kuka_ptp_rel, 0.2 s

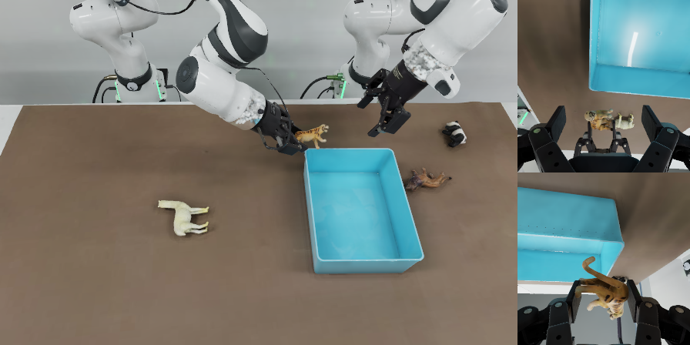R joints 21 11 18 -114 57 137 83, 452 104 184, -10 71 -70, -99 -13 0, 52. L joints -4 -20 -7 -132 -30 113 -90, 447 251 242, 1 -43 -90, 100 8 -3, 88. Camera 1049 -42 888, -58 5 -81, 4 100 3

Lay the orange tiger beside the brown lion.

R: PTP_REL {A1 0.68, A2 0.58, A3 0.14, A4 0.69, A5 -0.51, A6 1.13, A7 1.24}
R: GRIP(11.3)
